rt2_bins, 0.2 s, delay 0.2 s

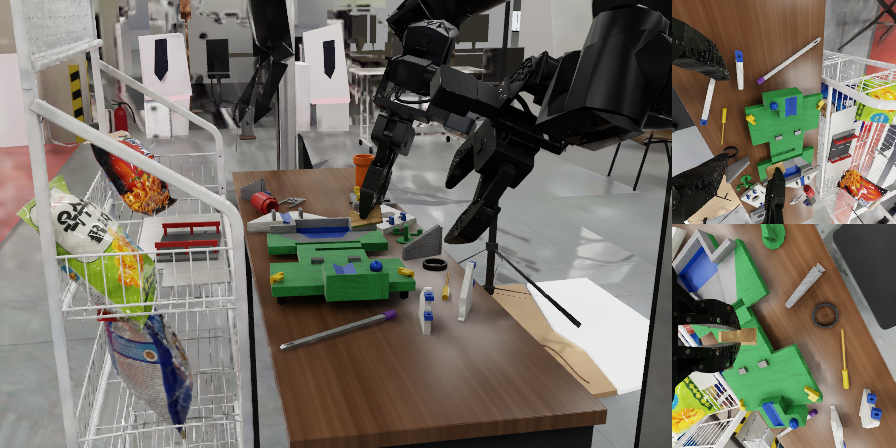R 400 -98 105, 40 22 -89, 43 82 39, 16. L 357 153 162, 31 -56 -77, -28 -82 49, 92. Camera 698 1046 438, -20 -94 -29, -98 21 0

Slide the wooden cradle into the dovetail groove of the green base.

0 122 127 127 107 121 145 255 128 128 128 128 128 128 0
